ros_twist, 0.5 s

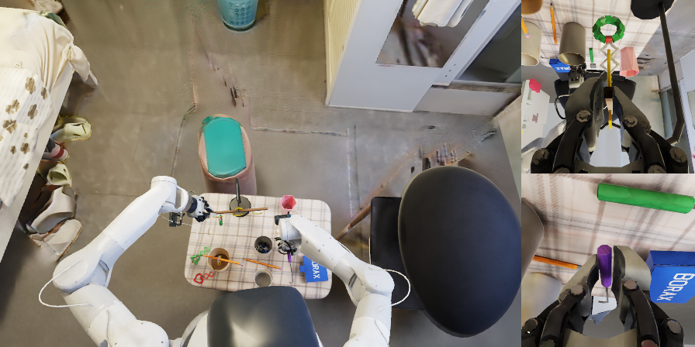R 386 -109 48, -8 -1 -100, 20 -98 -1, 12. L 455 198 246, 8 -50 -87, 99 15 0, 8. Camera 77 6 1433, 42 2 -91, 7 -100 2

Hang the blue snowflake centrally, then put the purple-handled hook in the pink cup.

right_twist: {linear: {x: -0.026, y: 0.049, z: 0.167}, angular: {x: 0.22, y: -0.58, z: 0.19}}
right_gripper: {position: 0.000}
left_twist: {linear: {x: 0.000, y: 0.000, z: 0.000}, angular: {x: 0.00, y: 0.00, z: 0.00}}
left_gripper: {position: 0.000}
